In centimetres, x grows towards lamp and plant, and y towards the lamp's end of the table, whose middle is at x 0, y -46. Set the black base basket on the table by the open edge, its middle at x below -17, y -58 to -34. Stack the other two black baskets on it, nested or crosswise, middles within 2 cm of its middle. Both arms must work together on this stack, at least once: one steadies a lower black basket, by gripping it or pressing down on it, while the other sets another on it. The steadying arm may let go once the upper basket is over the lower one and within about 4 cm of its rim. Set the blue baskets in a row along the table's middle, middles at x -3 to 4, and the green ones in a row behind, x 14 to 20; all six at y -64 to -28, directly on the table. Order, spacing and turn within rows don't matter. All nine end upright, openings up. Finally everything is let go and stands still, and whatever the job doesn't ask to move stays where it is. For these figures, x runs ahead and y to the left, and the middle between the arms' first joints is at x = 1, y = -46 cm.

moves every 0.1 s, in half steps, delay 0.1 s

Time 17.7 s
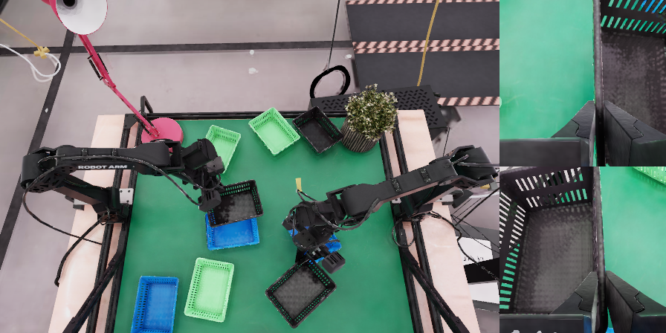C567 R525721273457570443439523575005 L474721324554584494523479405005

R475510498 L492500473502494501496
R472510499500496500495 L493500471500494500496
R474512500500496500495 L492502473500494500496
R475512498500496500495 L494500474500494500496
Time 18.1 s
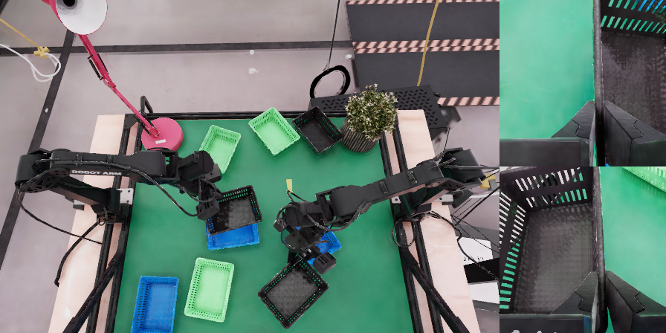C567 R519723272459570442437523574005 L472721318554584496527479406005

R473510497500496500495 L493500471502494501496
R473510497500496500495 L493500471502494501496
R475510498 L494502474500494500496
R483516499500496500495 L496502474500494500496
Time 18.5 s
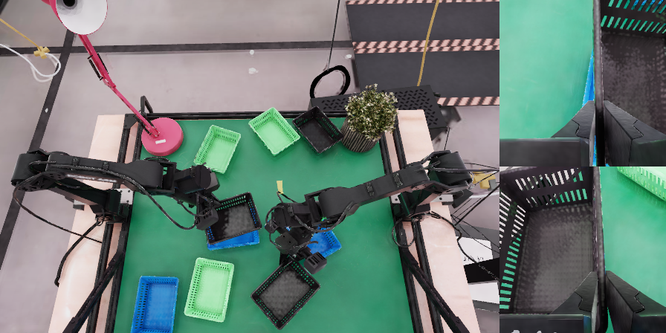C567 R515725272460570441435523572005 L471721314554584499530480407005

R489520500 L498500473
R492524499 L500498470500494500496
R492526499 L502498470501494498496
R490526498 L500500470502494501496
